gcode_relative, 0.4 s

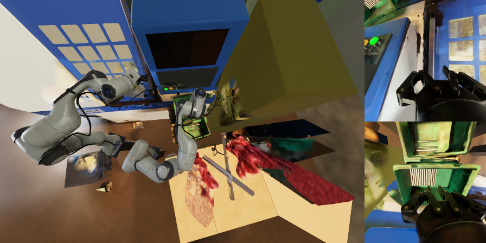R 533 -514 298, 14 7 -99, -48 88 0, 29. L 566 -110 516, 77 5 -64, -13 99 -8, 58. Camera 173 -532 1161, 23 7 -97, 30 -95 0

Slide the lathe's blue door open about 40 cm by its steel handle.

T2 G91 G1 X12.5 Y-0.4 Z-8.1 A-0.4 B-0.1 C-0.2 S58.3
